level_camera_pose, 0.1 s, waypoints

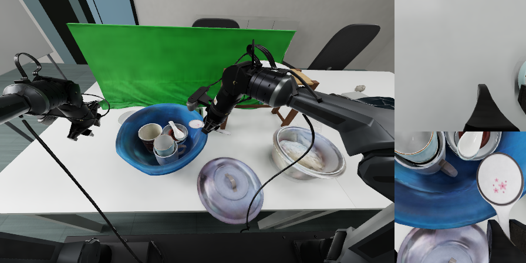R 50 335 336, -22 95 23, 53 -8 84, 14. L -391 377 357, -28 91 30, 20 -26 95, 38. Camera 527, 2 73 68, 100 -3 0
R512584334478595523553492584014 L402594339472591530520474595038

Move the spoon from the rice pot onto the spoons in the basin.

R507583336482596522555492583000 L404596345475592531521474594038
